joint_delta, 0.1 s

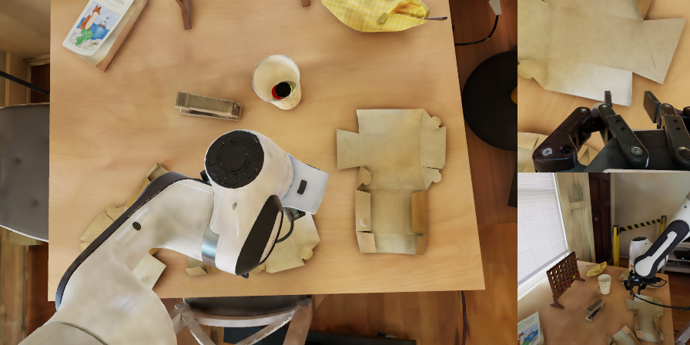R joints 16 26 -21 -130 16 152 46, 530 -61 44, -1 -1 -100, 89 45 -1, 44. Camera 459 -200 848, 12 24 -96, 2 -97 -24

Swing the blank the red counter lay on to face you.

R488509514498525513493499
